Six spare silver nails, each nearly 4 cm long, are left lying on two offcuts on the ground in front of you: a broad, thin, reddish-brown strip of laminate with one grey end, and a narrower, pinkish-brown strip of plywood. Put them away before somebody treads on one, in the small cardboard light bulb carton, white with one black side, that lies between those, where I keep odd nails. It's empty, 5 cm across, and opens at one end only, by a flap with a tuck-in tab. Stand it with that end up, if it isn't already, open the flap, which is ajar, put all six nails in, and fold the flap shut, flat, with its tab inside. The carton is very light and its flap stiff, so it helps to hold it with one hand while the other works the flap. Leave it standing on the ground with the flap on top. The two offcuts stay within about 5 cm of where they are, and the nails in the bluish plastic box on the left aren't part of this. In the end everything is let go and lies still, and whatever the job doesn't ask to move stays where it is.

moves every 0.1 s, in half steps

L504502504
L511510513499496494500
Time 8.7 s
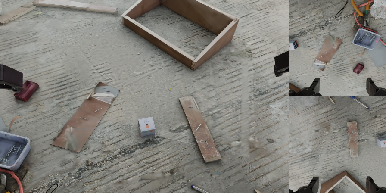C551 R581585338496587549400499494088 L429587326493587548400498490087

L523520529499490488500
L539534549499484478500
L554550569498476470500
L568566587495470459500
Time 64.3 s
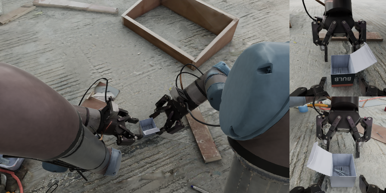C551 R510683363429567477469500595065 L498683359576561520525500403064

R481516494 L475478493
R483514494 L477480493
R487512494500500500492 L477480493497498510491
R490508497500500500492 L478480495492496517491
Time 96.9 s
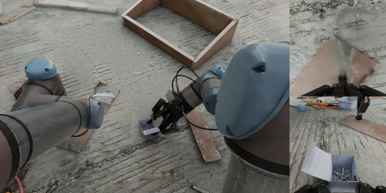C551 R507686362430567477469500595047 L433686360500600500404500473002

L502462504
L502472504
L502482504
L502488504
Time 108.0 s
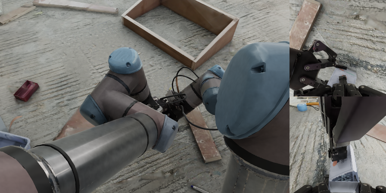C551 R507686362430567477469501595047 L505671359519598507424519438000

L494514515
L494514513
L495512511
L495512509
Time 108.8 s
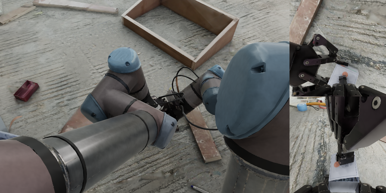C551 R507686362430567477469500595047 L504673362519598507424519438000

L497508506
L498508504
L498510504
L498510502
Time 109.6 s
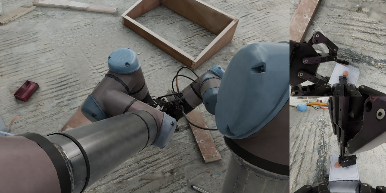C551 R507686362430567477469500595053 L504675363519598507424519438000

R500500500500500500540 L498510500
R500500500500500500529 L498512498
R500500500500500500514 L498510498
L498508498
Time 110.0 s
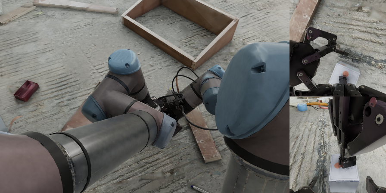C551 R507686362430567477469500595087 L504675363519598507424519438000

L498506498
L498506498
L498506500
L498504500
hold
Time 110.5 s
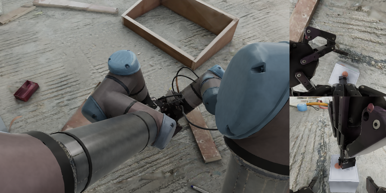C551 R507686362430567477469500595087 L504676363519598506424519438000

hold
R504490500 L496488500500500500540
R508478503 L494478497500500500540
R514468504 L490466497500500500540
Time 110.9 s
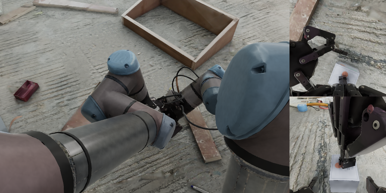C551 R507685362429567477469501595087 L503676362519598506424519438008

R517458508 L490456497502500500540
R519456508 L488452497502500500540
R517456508 L490450499502500498540
R517454506 L488450499502500498540
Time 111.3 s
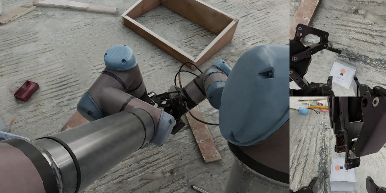C551 R509680363429567477469501595087 L502671362519598506424519438048

R517454506 L488450499500500498540
R519452506 L488450497500500500533
R519452506 L488448497500500500517
R519452508 L488448497500500500508
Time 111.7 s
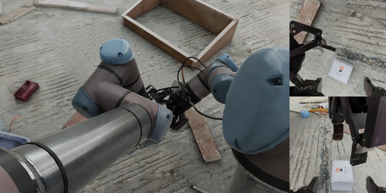C551 R511675363429567477469501595087 L500666361519598506424519438084

R517454508 L490450497502500500507
R513466506 L492460499
R510476503 L496472500
R506486503 L498482502
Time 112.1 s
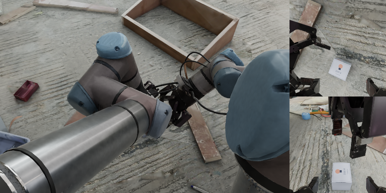C551 R513670364429567477469501595087 L499661361519598506424519438088

R504492502 L500488502
R504496502 L500490502
L500492502
L502494502
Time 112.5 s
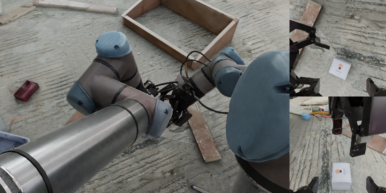C551 R513670364429567477469501595087 L499660361519598507424519438088

L502496500
hold
hold
hold
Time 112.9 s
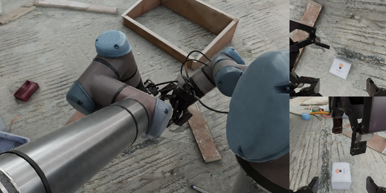C551 R514670364430567477469500595087 L499660361519598507424519438088

hold
hold
hold
hold
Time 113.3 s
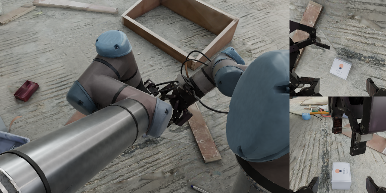C551 R514670364430567477469500595087 L499660361519598507424519438088

hold
hold
hold
hold
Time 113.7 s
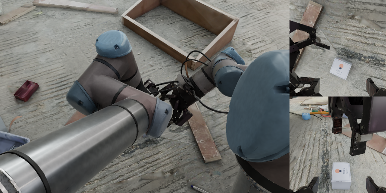C551 R514670364430567477469500595087 L499660361519598507424519438088

hold
hold
hold
hold
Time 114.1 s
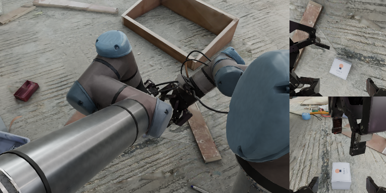C551 R514670364430567477469500595087 L499660361519598507424519438088

done
